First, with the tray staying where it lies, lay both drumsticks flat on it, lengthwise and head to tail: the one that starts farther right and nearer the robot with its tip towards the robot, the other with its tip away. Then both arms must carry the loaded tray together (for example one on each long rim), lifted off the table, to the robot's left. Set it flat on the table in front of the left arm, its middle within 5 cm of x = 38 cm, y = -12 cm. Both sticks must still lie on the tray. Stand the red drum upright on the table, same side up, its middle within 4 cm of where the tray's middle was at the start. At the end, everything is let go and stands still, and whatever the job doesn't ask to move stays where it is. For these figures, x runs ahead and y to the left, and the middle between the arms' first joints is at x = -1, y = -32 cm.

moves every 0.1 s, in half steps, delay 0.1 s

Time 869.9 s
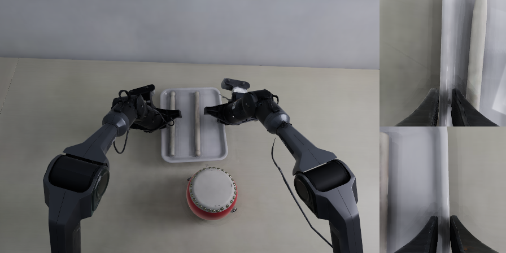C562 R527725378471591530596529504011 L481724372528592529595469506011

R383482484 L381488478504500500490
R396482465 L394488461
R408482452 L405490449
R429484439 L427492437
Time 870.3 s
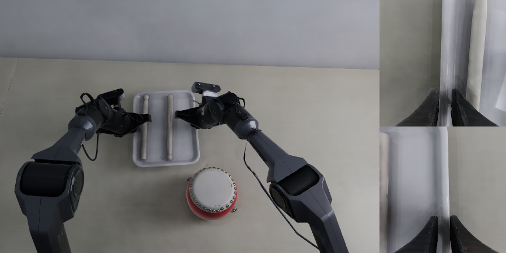C562 R507725373470591530595530505011 L461724367528591529595469507011

R445488435504500498490 L441494431
R459496438 L457500434
R467502446 L465506442
R476514459 L474516457
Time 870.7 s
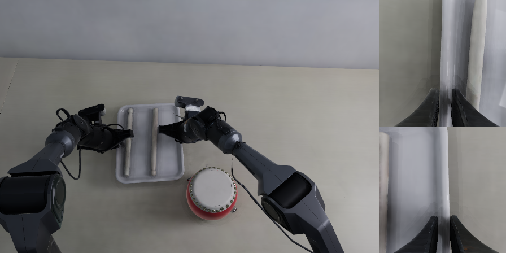C562 R497726362471591529596529506011 L451726355529591529594468508011

R482522469 L480524467
R489524481 L487526481
R493524488 L491524488
R500520494 L498520494
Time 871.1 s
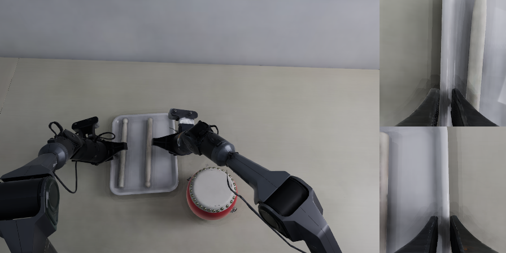C562 R493731356471591530596529506011 L448730349529591530594468508011

R500518496 L498520494502502500490
R502510498 L500512496
R502506498 L500506496
R502504498 L500504496
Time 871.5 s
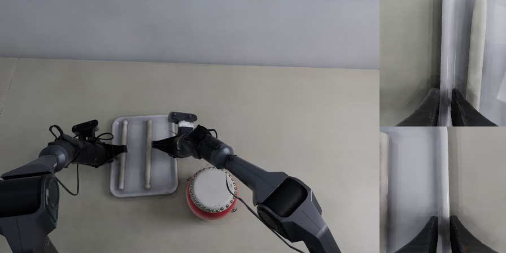C562 R493733356471590532596529507011 L447733349529590532594468507011

R502504496 L500504494
R504504496 L500504494
R504504498 L502504494
R504504498 L502504494
R504504496 L500504494
R504504496 L502504494
R504504496 L500504494
R504504496 L500504494
R504504496 L502504494
R504504496 L502504494
R504504496 L502504494
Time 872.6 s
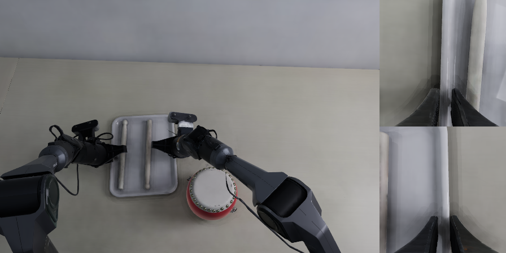C562 R493733356471590532596529507011 L447733349528590532594468507011

R504502496 L502504494
R504502498 L502504494
R504502498 L502504494
R504502498 L502504496
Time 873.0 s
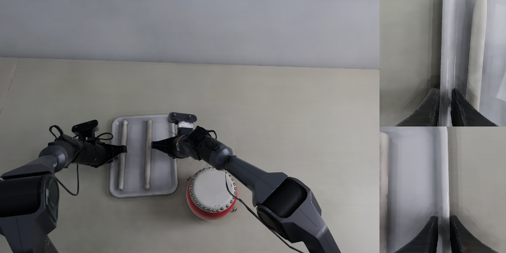C562 R493733356471590533596529507011 L447733349529590532594468507011

R504500498498502498540 L500500496498502500515
R504496498498502498540 L502496496498502500515
R504484496498500498539 L500484496498502500512
R504472496498500500519 L500474496
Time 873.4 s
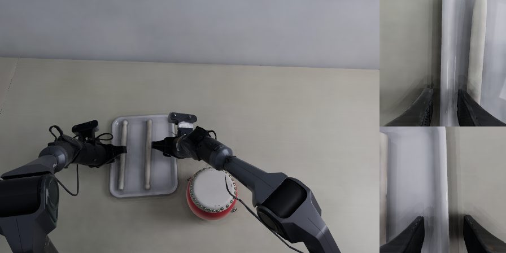C562 R492733356471590533596528506053 L447733348528591531595469506024

R506446492496500500506 L498444494
R504418490 L496420492
R489380479502506510500 L495406482
R472352467507512518500 L495402472
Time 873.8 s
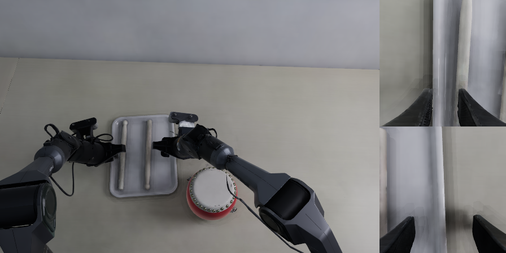C562 R495728353474592530597525505058 L447725347529591530595468505024

R455348436507518524500 L496418462
R443360407503518522500 L498436456
R456398374495520516500 L498458458
R473426353488522509500 L498472460
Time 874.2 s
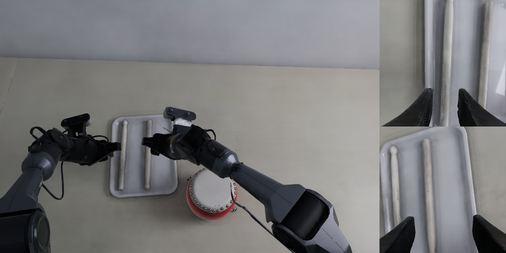C562 R488708343469588536594535497058 L447712341529590532595468504024

R498462342482524501500 L499484474
R514482339482526497500 L497490486
R533508346482526491500 L496496494
R545526354483528485500 L496496496
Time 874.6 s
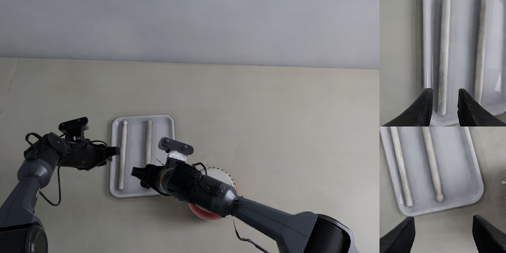C562 R487703317474591532593532482058 L447710338529590531595468504024

R556548383487528479500 L496496496
R564562409489528477500 L496496496
R563566441493526474500 L496496496
R562566461495524474500 L496496496
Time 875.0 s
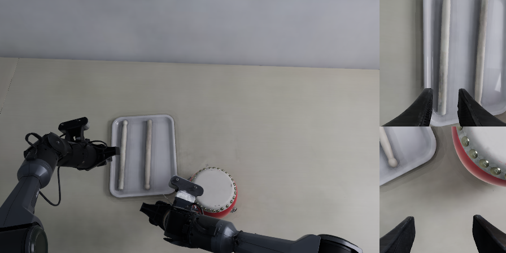C562 R496713297491596528592519466058 L447710338529591531595468504024

R551558483497522478500 L498498498
R544556498497520480500
R533542510497514488500
R525530517498508494500
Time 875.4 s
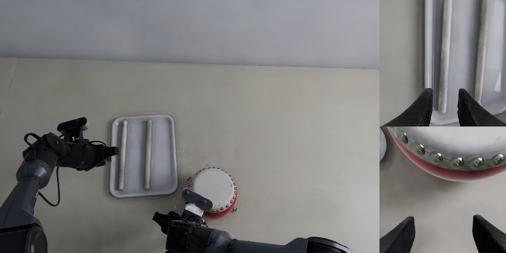C562 R504723294505596527590507456058 L447710337529591531595468505024

R515516515
R503506512
R496500508
R496498506
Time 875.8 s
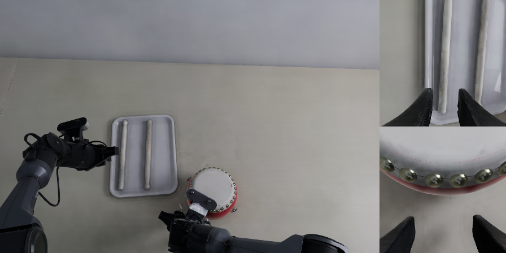C562 R507726295509596526589504454058 L447710337529591531595468506024

R496496506
R496498506
R496498506
R496496506
R496496506
R496496506
R496496506
R496496506
R496498504
R496498502
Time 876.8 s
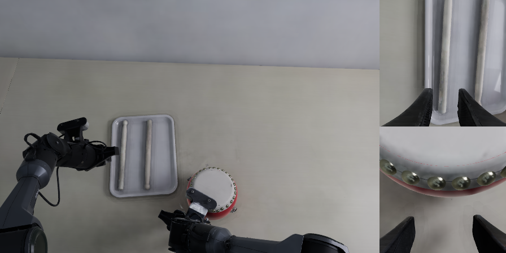C562 R507726296509596526589505454058 L447710337529591531595468506024

R496496502
R494498500
R503498512
R509498522
R520498533
R526498537
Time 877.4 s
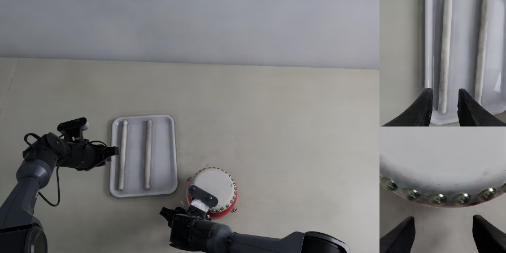C562 R508726298509596526588505453058 L447710337529591531595468506024

R530496547500504500500
R529492555500510502500
R533490564502516502500
R538490572502520502500
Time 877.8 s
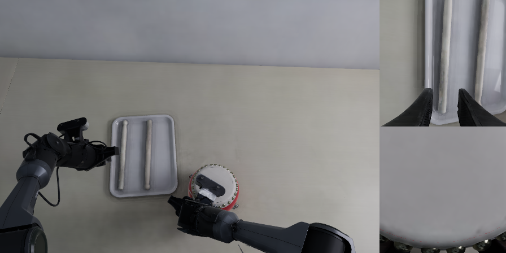C562 R514727307510596525585504448058 L447710337529591531595468506024

R544492578502524502500
R550494582500526500500
R556496581500528498500
R560496579500528498500
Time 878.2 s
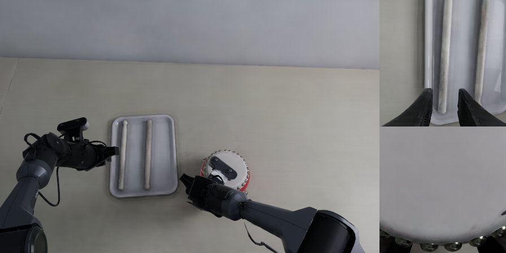C562 R519726318511596524578506438058 L447710337529591531595468506024

R566496573498530496500
R570496571498530496500
R573498569498530496500
R575498566498530498500
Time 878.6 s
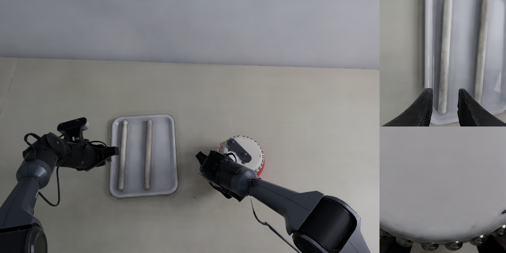C562 R529726331515596522567506426058 L447710337529591531595468506024

R577496560498530498500
R579496558498530498500
R579498550498528498500
R576498546498528498500
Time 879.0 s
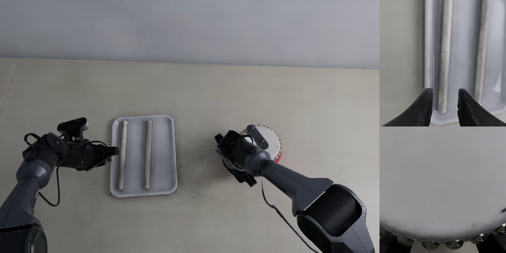C562 R542726342519596519553507415058 L447710337529591531595468506024

R574498540498526498500
R570498537498524498500
R566496533498524498500
R563498529498522498500
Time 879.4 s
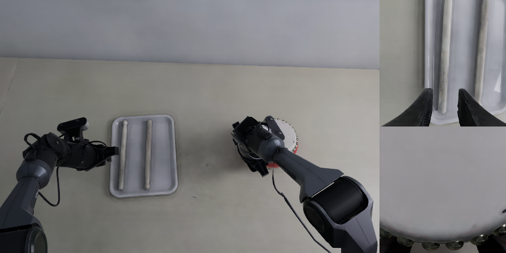C562 R551726349521596517543507410058 L447710337529591531595468506024

R559496523498520498500
R555496521498520498500
R551496518498518498500
R547496516496516498500
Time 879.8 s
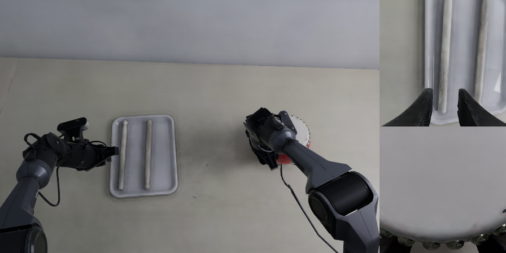C562 R560726353523596515533507406058 L447710337529591531595468506024

R543498512496514498500
R539498510498514498500
R532498506498512500500
R528496505498510500500
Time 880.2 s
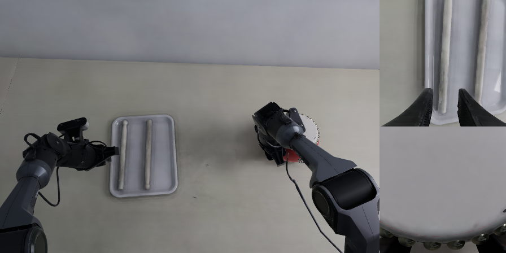C562 R566726356524596513527506404058 L447710337529591531595468506024

R520496501498508500500
R512498499
R506498498
R504498498
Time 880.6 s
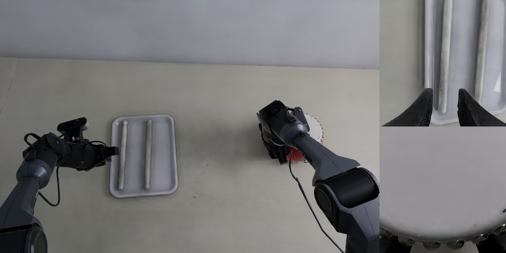C562 R568726357524596512524506403058 L447710337529591531595468506024

R504496496
R504496496
R504496498
R504496496
R504496496
R504498496
R504498496
R504498496
R504496496
R490496494498502498538
R476496493498502500538
R451486488498502500524
R433474485498500500505
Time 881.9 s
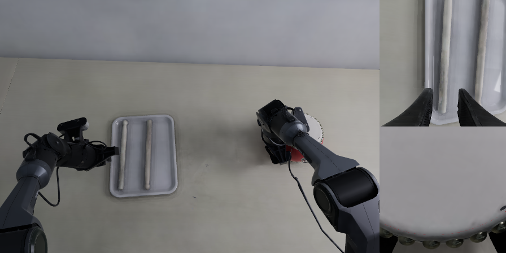C562 R568726357525596511523506403093 L447710337529591531595468506024

R423458484502498504500
R425446484506496508500
R439444485510494510500
R449438488513494511500
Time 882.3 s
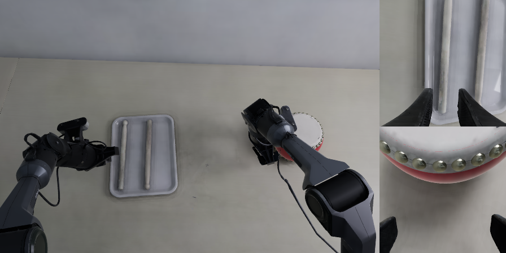C562 R557721355524596513524507403095 L447710337529591531595468506024

R460446492510496510500
R468458492508496508500
R476472493504498506500
R482480495
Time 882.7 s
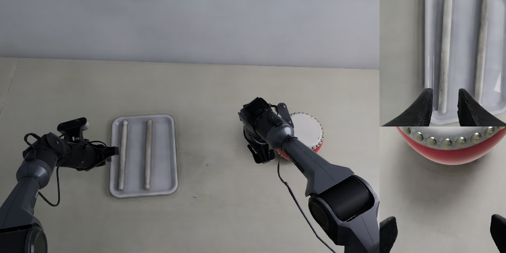C562 R553714354520596519526513404095 L447710337529591531595468506024

R486486495
R488486495
R488486495
R488486495
R488486495
R490488496
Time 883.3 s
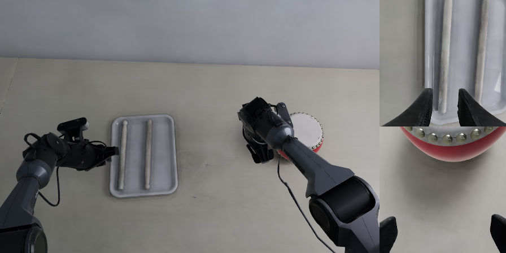C562 R552713354519596519526514404095 L447710337529591531595468506024

R494492498
hold
hold
hold
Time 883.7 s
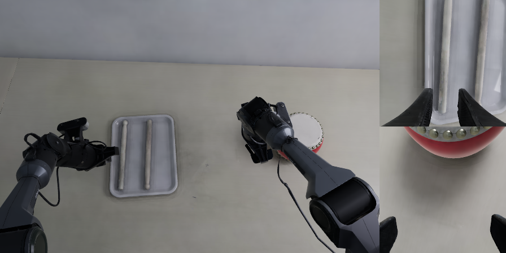C562 R551712354518596520526514405095 L447710337529591531595468506024

hold
hold
hold
hold
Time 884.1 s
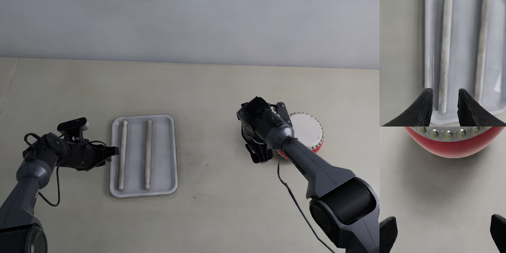C562 R551712354518596520526515405095 L447710337529591531595468506024

hold
hold
hold
hold
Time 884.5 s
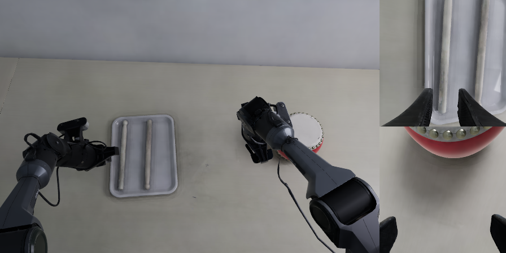C562 R551712354518596520526515405095 L447710337529591531595468506024

hold
hold
